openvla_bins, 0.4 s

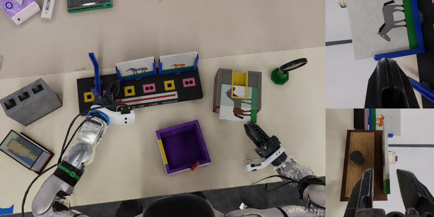R 240 49 914, -63 -74 22, 0 -28 -96, 27. L -128 -69 905, 33 -80 50, -9 50 86, 0. Camera 958, 0 -28 -96

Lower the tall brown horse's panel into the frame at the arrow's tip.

125 123 129 128 128 128 91 128 128 128 128 128 128 0
